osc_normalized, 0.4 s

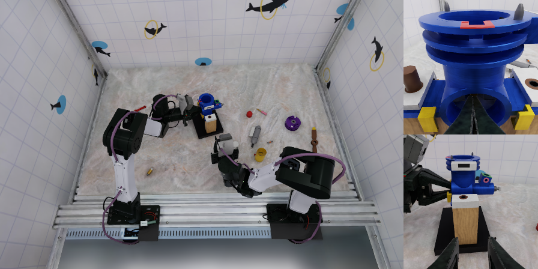R 261 -32 138, 98 19 -11, 19 -98 1, 26. L 417 39 115, 28 -95 -12, -96 -28 -1, 0. Camera -174 2 945, 49 4 -87, 0 -100 -4

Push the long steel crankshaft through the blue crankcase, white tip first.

[0.000, 0.000, 0.000, 0.000, 0.000, 0.000, 0.45, 0.022, -0.012, -0.002, 0.000, 0.000, 0.000, 1.00]
